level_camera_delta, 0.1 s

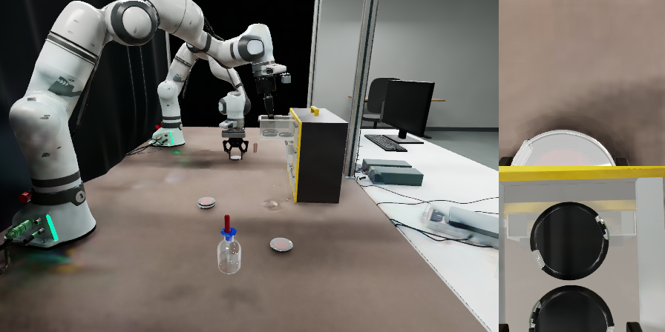R 91 186 1128, 19 98 -2, -6 0 -100, 69. L -72 454 1481, 0 100 0, -100 0 7, 62. Camera 462, 0 32 95, 100 -1 0

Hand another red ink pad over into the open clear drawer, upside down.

R500500500500500500501 L500500500500500500460
